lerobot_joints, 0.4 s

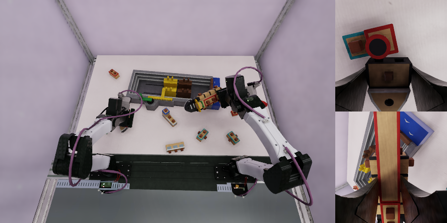R joints 17 68 61 -40 17 81, 324 -223 205, 71 -8 -70, -67 -37 -64, 31. L joints -9 73 29 -10 3 2, 269 263 18, 56 -11 -82, -20 -98 0, 63. Camera -168 6 935, 48 2 -88, 2 -100 -2
{"right_j1.pos": 17.2, "right_j2.pos": 67.9, "right_j3.pos": 61.1, "right_j4.pos": -40.2, "right_j5.pos": 17.1, "right_j6.pos": 81.0, "right_grip.pos": 36, "left_j1.pos": -8.5, "left_j2.pos": 73.4, "left_j3.pos": 29.0, "left_j4.pos": -10.5, "left_j5.pos": 2.7, "left_j6.pos": 2.4, "left_grip.pos": 73}

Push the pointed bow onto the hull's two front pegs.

{"right_j1.pos": 17.2, "right_j2.pos": 67.9, "right_j3.pos": 61.1, "right_j4.pos": -40.2, "right_j5.pos": 17.1, "right_j6.pos": 81.0, "right_grip.pos": 0, "left_j1.pos": -8.4, "left_j2.pos": 67.9, "left_j3.pos": 37.0, "left_j4.pos": -24.3, "left_j5.pos": 2.7, "left_j6.pos": 2.4, "left_grip.pos": 25}
